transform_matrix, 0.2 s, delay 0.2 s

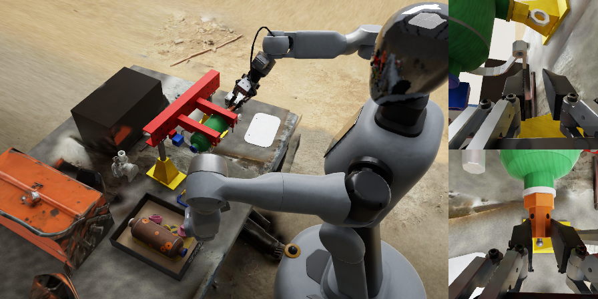R 540 -174 205, 33 48 -81, 94 -7 33, 20. L 540 72 124, 57 -80 -19, -29 1 -96, 21. Camera 40 778 1189, 32 -58 -75, -87 -49 1
right matrix: -0.102 0.940 0.326 0.540 0.873 -0.073 0.482 -0.174 0.476 0.334 -0.813 0.205; gripper: 0.020
left matrix: -0.769 -0.294 0.568 0.540 -0.597 0.012 -0.802 0.072 0.229 -0.956 -0.185 0.124; gripper: 0.021

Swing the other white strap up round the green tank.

right matrix: -0.097 0.943 0.318 0.539 0.876 -0.071 0.477 -0.174 0.473 0.325 -0.819 0.201; gripper: 0.000
left matrix: -0.800 -0.269 0.536 0.573 -0.561 0.019 -0.828 0.067 0.213 -0.963 -0.166 0.127; gripper: 0.020
